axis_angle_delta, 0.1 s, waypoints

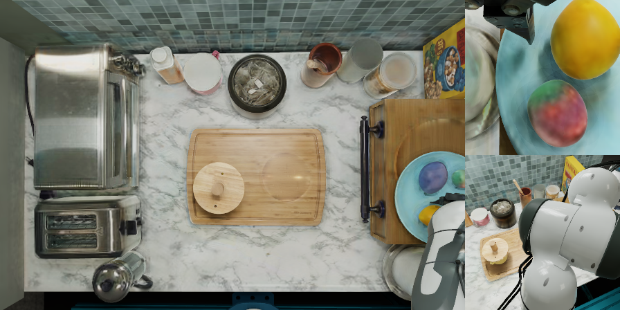R 372 -465 152, -1 2 -100, 100 -3 -1, 78. Camera 507 22 1051, 4 4 -100, -1 -100 -4

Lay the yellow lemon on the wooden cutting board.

position: 0.3 -0.3 -0.6; rotation: -0.84 -0.54 0.01 1.3; gripper: 7.9
